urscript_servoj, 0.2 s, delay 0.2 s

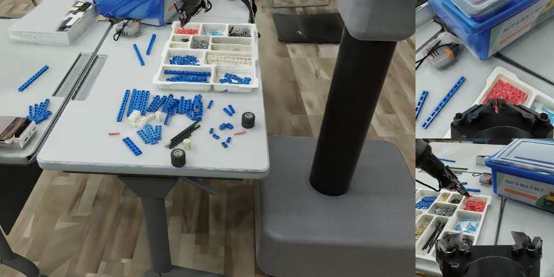R joints -125 68 70 136 31 -27 -25, 290 -334 122, 78 19 -60, 23 -97 -1, 88. L joints 153 87 -93 -85 -113 22 -25, 485 -230 49, 31 -48 -82, -83 -56 1, 3. Camera 326 934 568, 5 -77 -64, -100 -7 0
servoj([-2.1818, 1.1829, 1.2197, 2.3652, 0.5335, -0.4705, -0.4329]) # right
rq_move(0) # right
servoj([2.6700, 1.5240, -1.6261, -1.4759, -1.9681, 0.3891, -0.4314]) # left
rq_move(246) # left

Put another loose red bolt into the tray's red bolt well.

servoj([2.6892, 1.5456, -1.6030, -1.4419, -1.9257, 0.3838, -0.3827]) # left
rq_move(255) # left
